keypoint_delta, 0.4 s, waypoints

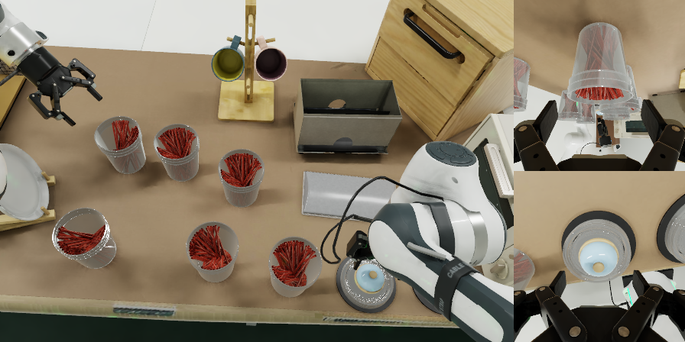R 277 778 243, -5 98 -20, 97 0 -24, 88. L -370 705 591, 62 70 -35, 48 0 87, 88. Camera 857, 3 85 53, 100 -4 0

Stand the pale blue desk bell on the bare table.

R500545501500499499500499500 L499500501500501501500501500
